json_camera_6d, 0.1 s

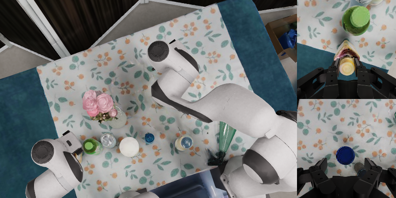R 83 -120 1429, 16 9 98, 58 80 -17, 78. L -314 218 1371, 0 19 98, 61 78 -14, 28. Camera 1591, 1 -18 -98
{"right": {"position": [0.083, -0.120, 1.429], "rotation": [0.800, -0.595, -0.078, 0.578, 0.799, -0.165], "gripper": 0.078}, "left": {"position": [-0.314, 0.218, 1.371], "rotation": [0.796, -0.594, 0.116, 0.605, 0.783, -0.145], "gripper": 0.028}}

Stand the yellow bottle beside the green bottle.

{"right": {"position": [0.086, -0.123, 1.429], "rotation": [0.789, -0.606, -0.098, 0.592, 0.793, -0.142], "gripper": 0.078}, "left": {"position": [-0.317, 0.216, 1.372], "rotation": [0.805, -0.583, 0.110, 0.594, 0.792, -0.145], "gripper": 0.000}}
